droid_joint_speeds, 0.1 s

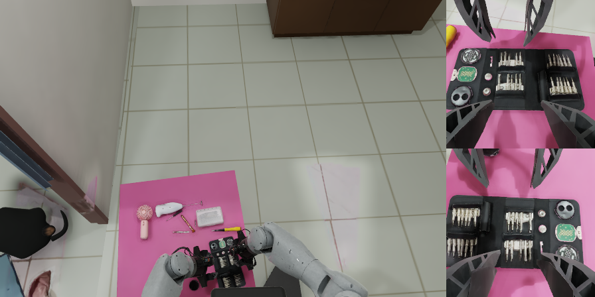R joints -72 -69 33 -67 -25 8 51, 284 -32 54, -8 40 -91, 97 24 2, 46. L joints 101 -75 -72 -77 36 3 -50, 247 60 52, 13 -56 -82, -97 -23 0, 51. Camera 27 53 1424, 48 -3 -88, -2 -100 2

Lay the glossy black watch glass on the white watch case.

[-0.01, 0.20, 0.06, -0.24, 0.05, 0.03, 0.11, 0.42, 0.23, 0.17, -0.09, -0.21, 0.00, 0.07, -0.04, 0.33]
